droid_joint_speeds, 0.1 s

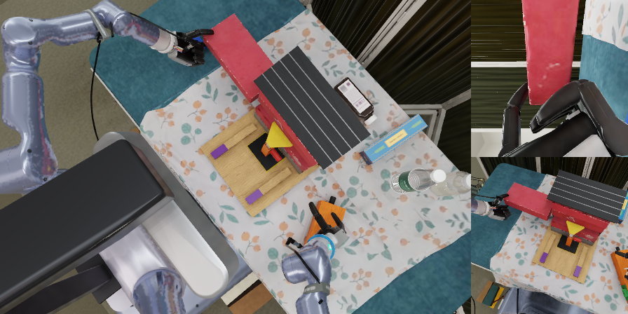R joints 52 -67 40 -101 57 62 -21, 439 -225 128, 61 70 -37, 38 -67 -64, 94, tips -35 39 129, -36 147 138, -33 84 80, -50 84 71, -68 90 65. L joints -32 -69 -43 -64 58 -34 230, 511 365 135, 100 5 1, 1 1 -100, 47, tips 47 58 130, 50 125 138, 39 83 80, 54 85 69, 70 91 59. Camera 247 -77 1108, 10 12 -99, 78 -62 0

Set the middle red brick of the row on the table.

[0.36, -0.10, -0.26, 0.05, -0.02, 0.45, -0.19, 0.00, 0.000, 0.000, 0.000, 0.000, 0.000, 0.000, 0.000, 0.000, 0.000, 0.000, 0.000, 0.000, 0.000, 0.000, 0.000, -0.37, 0.45, 0.56, -0.38, 0.51, 0.24, -0.96, 1.00, 0.000, 0.000, 0.000, 0.000, 0.000, 0.000, 0.000, 0.000, 0.000, 0.000, 0.000, 0.000, 0.000, 0.000, 0.000]
